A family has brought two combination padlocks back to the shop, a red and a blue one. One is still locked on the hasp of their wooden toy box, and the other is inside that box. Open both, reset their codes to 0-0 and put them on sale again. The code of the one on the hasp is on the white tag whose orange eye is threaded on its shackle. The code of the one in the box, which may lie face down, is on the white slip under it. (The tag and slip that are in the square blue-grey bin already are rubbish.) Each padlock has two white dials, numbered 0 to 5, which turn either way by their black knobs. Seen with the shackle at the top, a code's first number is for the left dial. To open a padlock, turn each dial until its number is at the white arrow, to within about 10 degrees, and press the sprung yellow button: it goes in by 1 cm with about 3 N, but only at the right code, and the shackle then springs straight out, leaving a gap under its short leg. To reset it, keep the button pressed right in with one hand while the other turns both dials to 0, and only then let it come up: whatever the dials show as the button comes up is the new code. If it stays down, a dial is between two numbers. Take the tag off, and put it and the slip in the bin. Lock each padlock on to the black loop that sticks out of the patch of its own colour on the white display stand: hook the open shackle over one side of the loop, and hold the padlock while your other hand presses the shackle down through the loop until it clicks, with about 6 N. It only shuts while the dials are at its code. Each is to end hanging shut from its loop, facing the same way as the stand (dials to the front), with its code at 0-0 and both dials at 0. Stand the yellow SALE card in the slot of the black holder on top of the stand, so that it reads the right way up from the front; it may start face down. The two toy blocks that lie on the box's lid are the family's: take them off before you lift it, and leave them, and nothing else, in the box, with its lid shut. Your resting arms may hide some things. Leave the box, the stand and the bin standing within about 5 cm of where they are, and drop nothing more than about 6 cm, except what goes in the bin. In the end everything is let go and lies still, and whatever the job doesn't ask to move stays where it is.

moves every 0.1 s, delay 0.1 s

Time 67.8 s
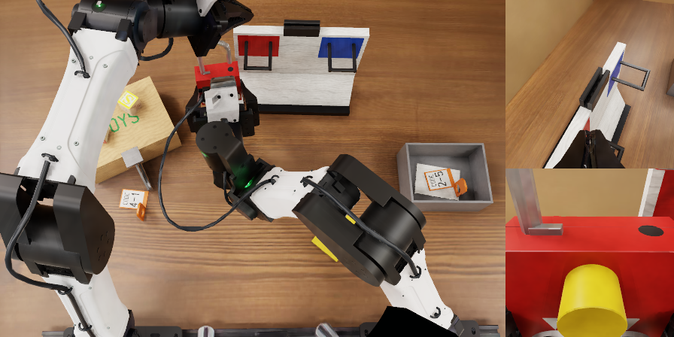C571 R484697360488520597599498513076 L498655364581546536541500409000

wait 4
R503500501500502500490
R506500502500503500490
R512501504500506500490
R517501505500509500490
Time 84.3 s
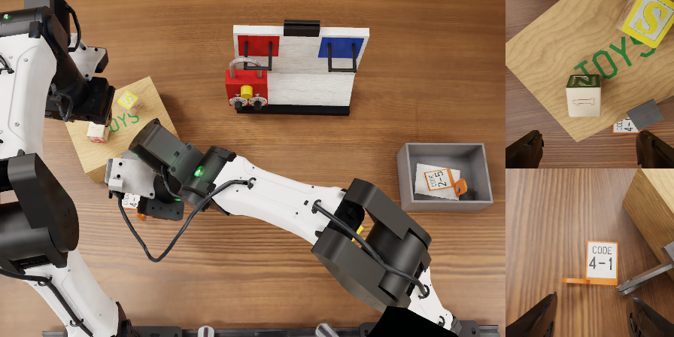C571 R449709309440580506506497600044 L429694339500600502599501489057

R503516490496500496500
R505517489496500496500
R505516489496500496500
R505516489496500496500
R505516489496500496500
R505516489496500496500
R505516489496500496500
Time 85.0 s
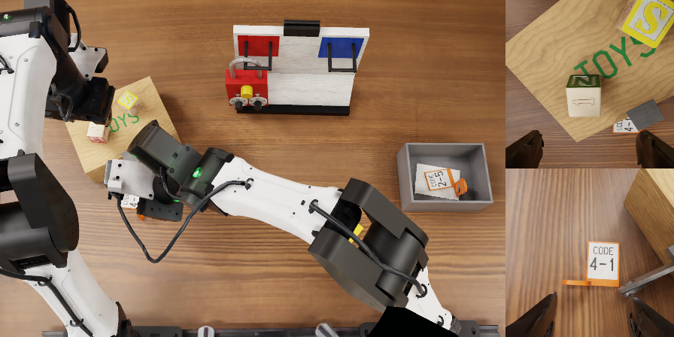C571 R448709309441580506507497600044 L429694339500600502599501490057

R505516490496500496500
R506514492497500496500
R506510494498500497500
R504505496
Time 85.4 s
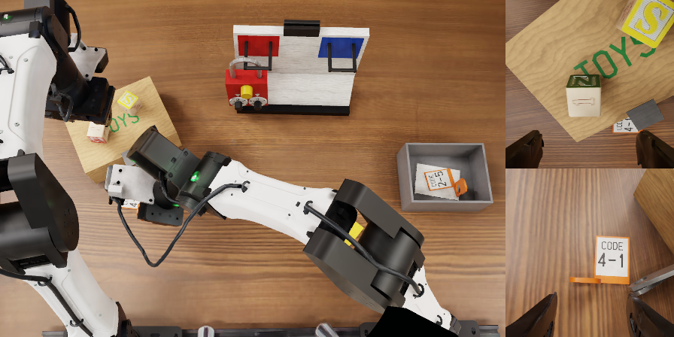C571 R449713306443582504507500600044 L429694339500600502599501490057

R502502498
hold
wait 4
R500508499500501499500 L499505500
R501517497499503498500 L499511500
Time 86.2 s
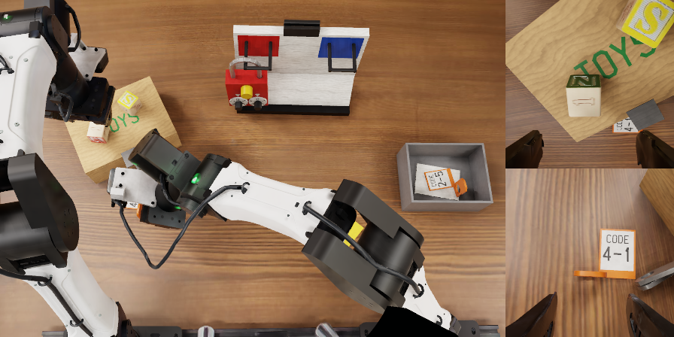C571 R450714306444583504507500600044 L429694340500600502599501490057

R497522497499504499500 L498520499500499500500
R495523498499505499500 L498528494
R494519500500505499500 L498529491496499499500
R493512502500504500500 L498526491496499499500
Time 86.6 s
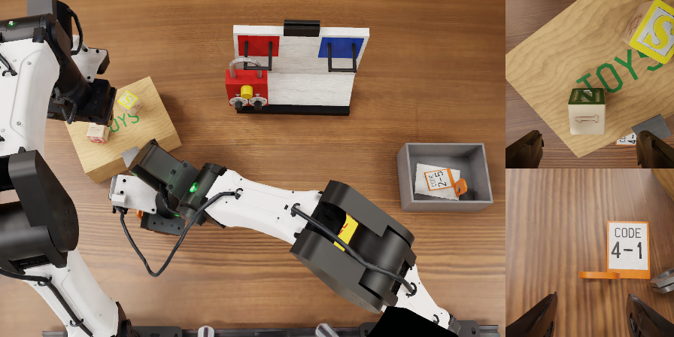C571 R449721304445584504510501599044 L428699341499600504600501490057

R492507504 L498523493497499499500
R492504506501502502500 L499522492497499499500
R490500507502501503500 L500521492496499499500
R488497507502501504500 L500520492496499499500
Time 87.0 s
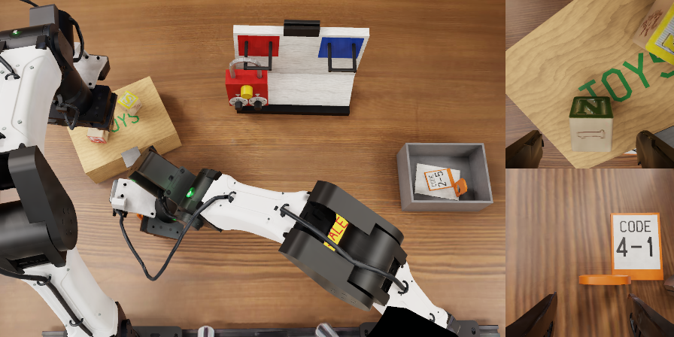C571 R448724304446584505512502599044 L427703341499600504600501491057

R489496506502500503500 L500517493497499499500
R489498506502500503500 L500517492497499499500
R488498506502500503500 L500517492497499499500
R487496507502500503500 L500516492497499499500
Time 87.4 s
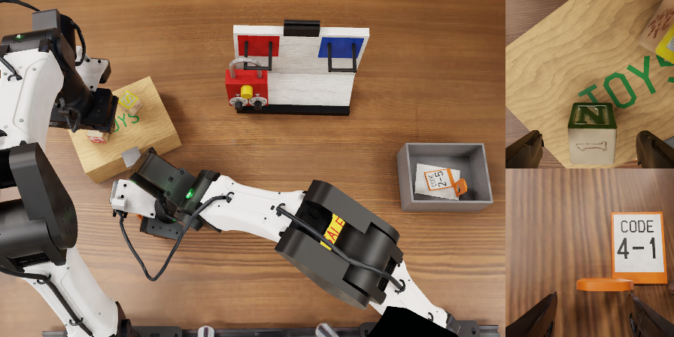C571 R448726304446584505512502599044 L427705341499600505600501492057

R488493507503500504500 L500514492496500499500
R487490508503500504500 L500512492496500499500
R488489507503501504500 L500511492497500499500
R489490507502501504500 L501510493
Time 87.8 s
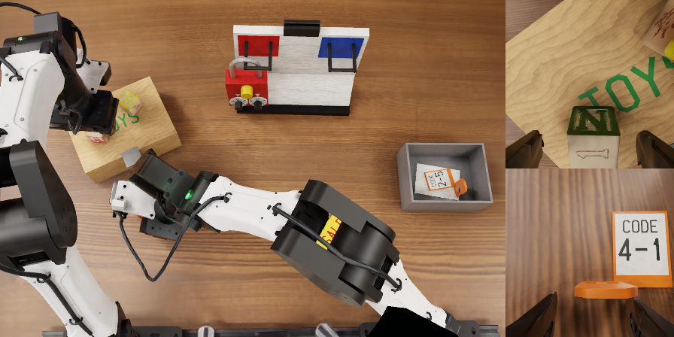C571 R448727304446584505512502599044 L427706341499600504600501492057

R489490507502500504500 L501509493
R491492506502500503500 L501507495
R495495504 L501505497
R498498502 L500503498
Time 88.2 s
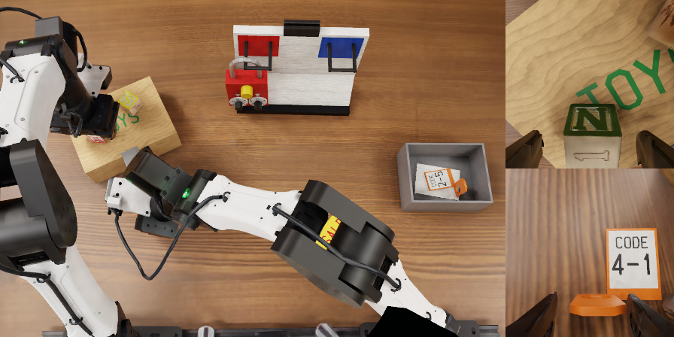C571 R445725306444583506512500599044 L427708339500600502600501492057

L500502499
hold
hold
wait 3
R500500500500500500469 L501500500500500500461
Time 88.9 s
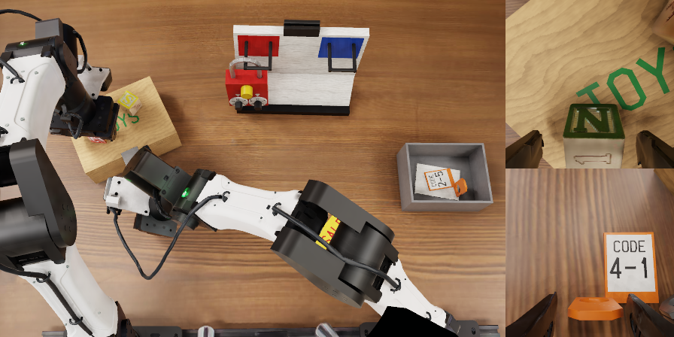C571 R445725306444582507512500599044 L427709339500600502600501492057

R500500500500500500469 L501500500500500500461
R500500500500500500485 L501500500500500500481
R500500500500500500488 L501500500500500500490
R500500500500500500488 L501499500500500500490
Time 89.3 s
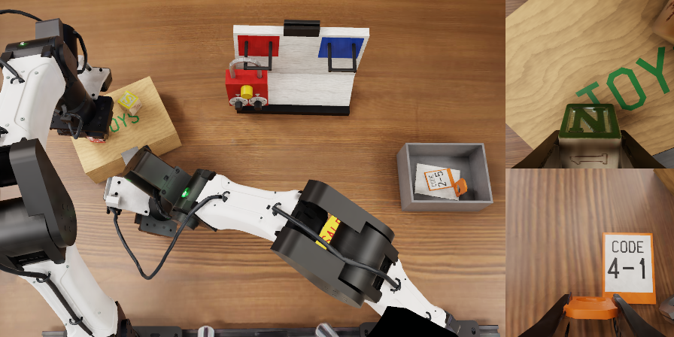C571 R445725306444583507512500599025 L427709339500600502600500492030

R500500500500500500488 L501499500500500500490
R500486499501500501490 L502480504502501501490
R500472498501500502490 L503461508505502501490
R501458495 L514457518505509501490
R502445493502500503490 L524459529506515501490
R498444495503500505490 L525471525505516501490
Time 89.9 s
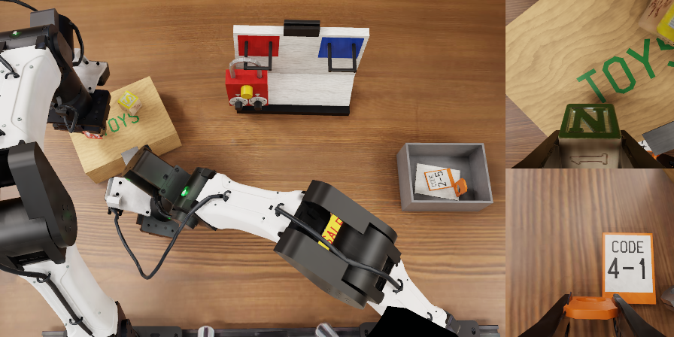C571 R447722304447585505512501599025 L429699341500600502599500488030

R505448496503500506490 L530483524503518501490
R518458495501500503490 L531486522501520501490
R523470494 L528485522502518501490
R534480495 L528486522503518501490
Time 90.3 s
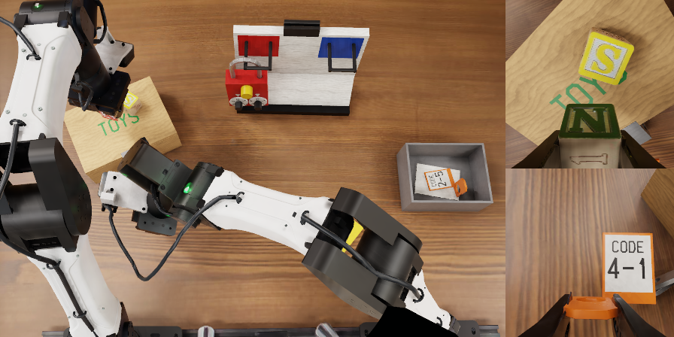C571 R448709303444582507512499599025 L438696347500600501596500470029

R543488498 L527489521503518501490
R549489500 L529491522503519501490
R548486502501500501490 L531494521502520501490
R546485500 L530496521502520501490
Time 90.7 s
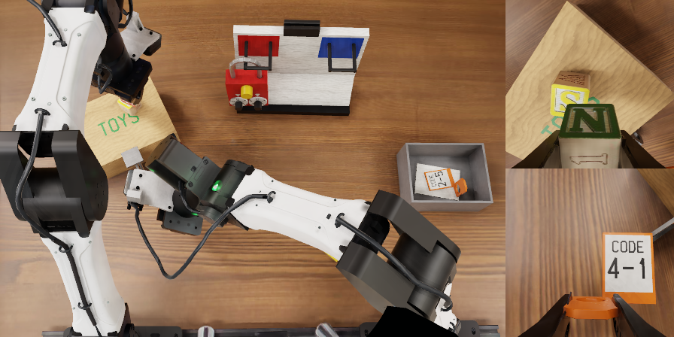C571 R462708304446584508514500599025 L447696353500600501589500455029

R547487499 L530497521503520500490
R535491498500497502490 L522496515503515500490
R535492497500497501490 L522499514503515500490
R539493495 L525503516502516500490
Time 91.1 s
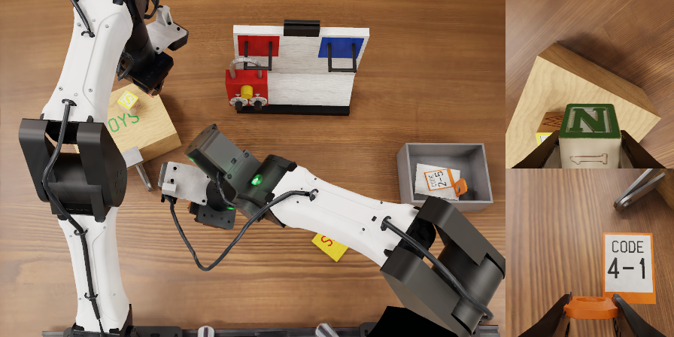C571 R475706306446584509514498599025 L454697359501600502580501440029

R547493496500498500490 L530507519502518500490
R536493496 L525506513502515500490
R535494494500498499490 L520510509501512500490
R540496493500498498490 L516512507501510500490
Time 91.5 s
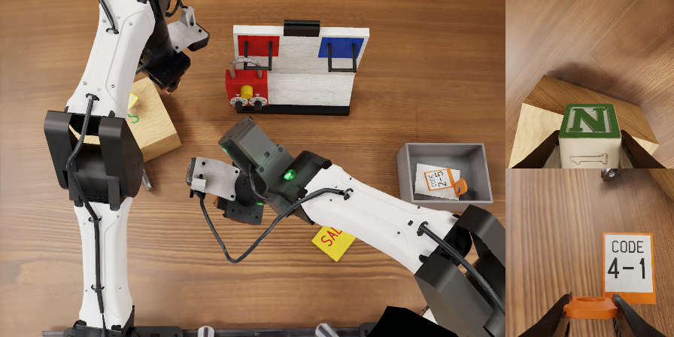C571 R485705307447584510515497599025 L460702362500600501573500431029

R548496495500499497490 L517519509501511500490
R536495495 L515514506501509500490
R535496495501499498490 L512515503501507500490
R539498493501499497490 L508515502502505500490
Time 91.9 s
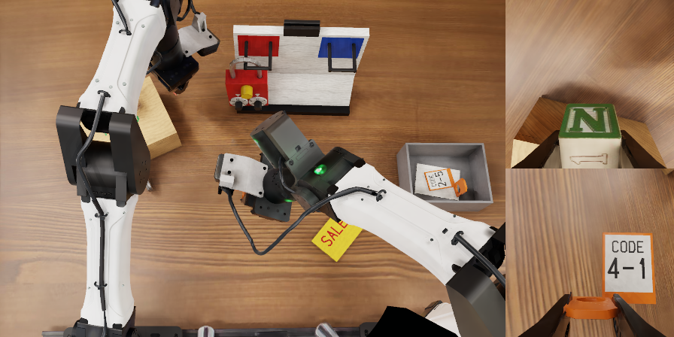C571 R496704309451586512516495599025 L463708365501600502568501427029

R547498494501500495490 L506518500501504500490
R535497494502499497490 L506508499501503500490
R535498495502499496490 L506511499
R541500495502500494490 L506518499500503500490
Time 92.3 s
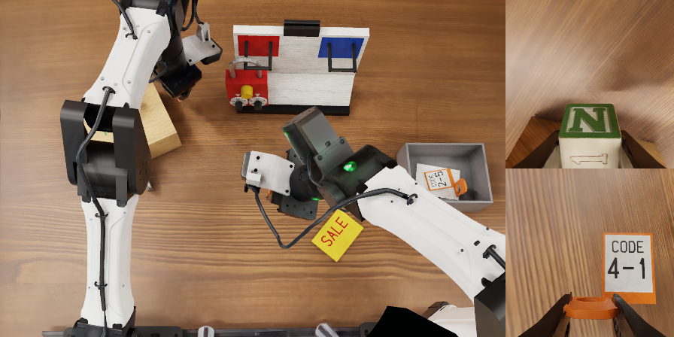C571 R508702310454588514518493598025 L463716365501600502567501426029

R549500496502501493490 L506525496499503500490
R536500496503500495490 L506517498
R536501496502499495490 L505513496498503501490
R541502494501500493490 L506509498
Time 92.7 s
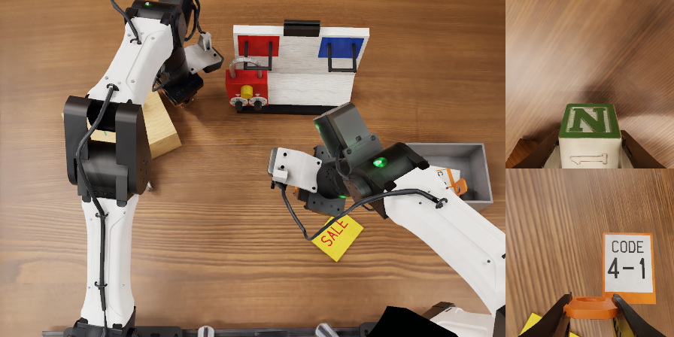C571 R519702311460590517520490597025 L463722364501600501567501426029

R548501495501501492490 L506509500
R534501494502499495490 L506507500
R534499496502499495490 L506504499
R539499496501499493490 L506503498
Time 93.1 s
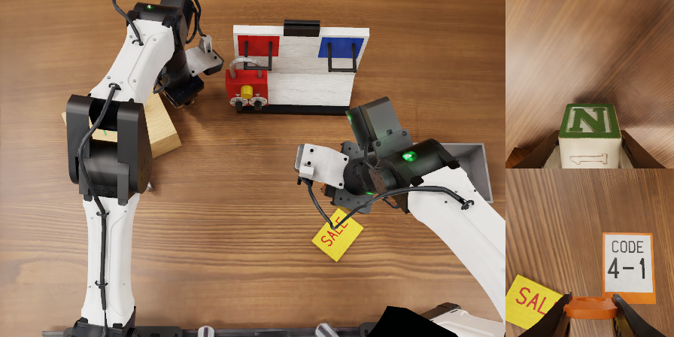C571 R531701313466592519522488597025 L463724364501600501567501426029

R545496499501500492490 L506502499
R532495500502499495490 L506502499
R531494502502498495490 L506502499
R536494502500499494490 L505501499
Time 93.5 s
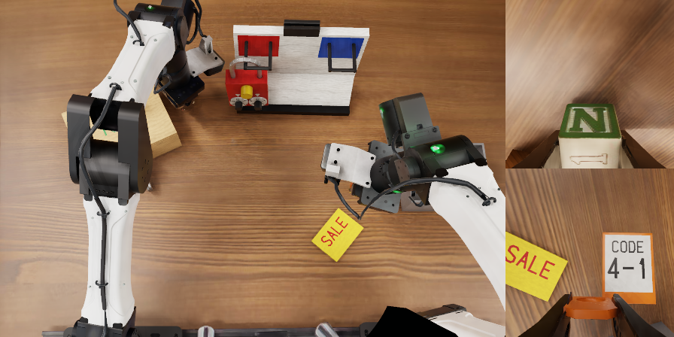C571 R544702313473595518523488597025 L464725364501600501566500425029

R543495502498500492490 L502500500
R531497501498499494490
R532499501497498493490
R536498501496498493490
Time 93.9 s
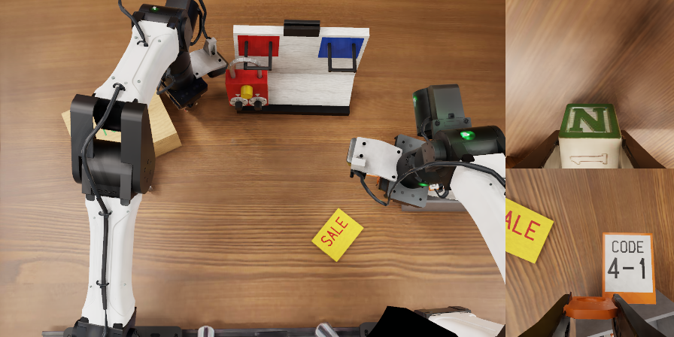C571 R555701314480597515525490596025 L464725364501600501565500424029

R544496502495499492490
R532497501497498494490
R532497500497498493490
R534497499495499493490
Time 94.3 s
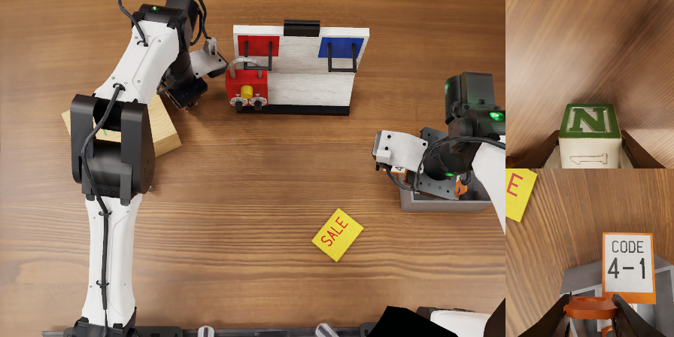C571 R567700316487599511525493597025 L464725364501600501565500424029

R537497500494500493490
R530498499495499494490
R525498498496499495490
R521497497497499495490
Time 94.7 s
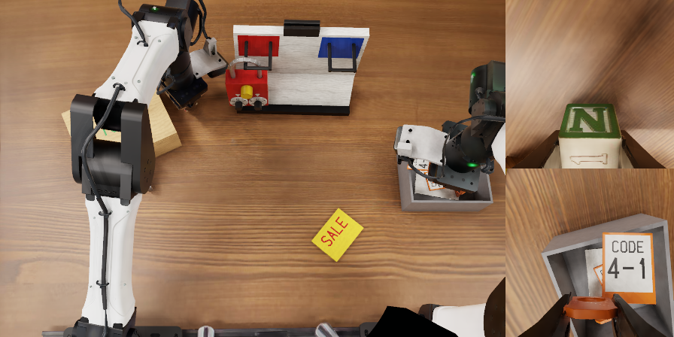C571 R577700318494600506526496596025 L464725364501600501565500424029

R519497497497499496490
R516498496497499497490
R514499496497500497490
R511499495497500498490
